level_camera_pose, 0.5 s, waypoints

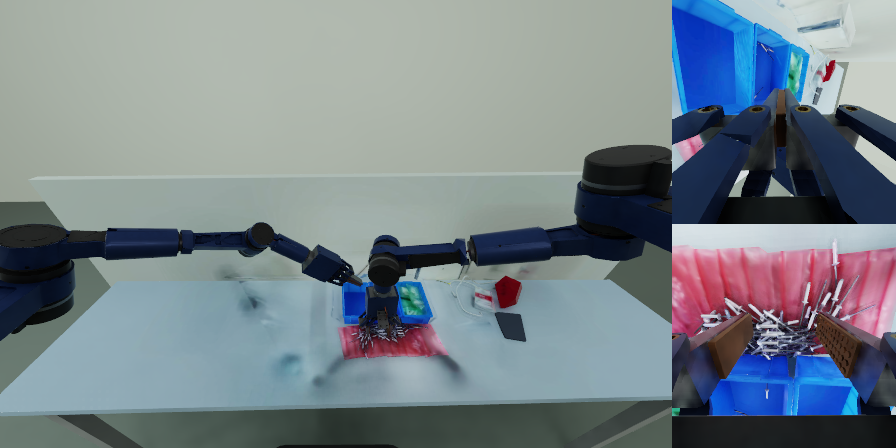R 128 661 410, 4 100 -2, -100 4 -3, 57. L 65 536 500, 77 63 12, 62 -78 10, 0. Base. Camera 696, 0 54 84, 100 0 0
R532665353504600498400504497057 L516634375577563512562422510000 B500500500

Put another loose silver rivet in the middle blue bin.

R532667352503600498400503498050
